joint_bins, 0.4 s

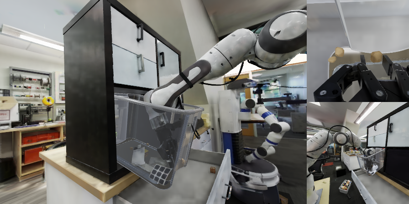R joints -6 40 9 -83 -8 105 8, 637 2 31, -31 -3 -95, 5 100 -5, 38. Camera 376 518 284, 57 -82 4, -82 -57 -6

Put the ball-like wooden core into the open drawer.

129 129 127 130 128 126 128 0
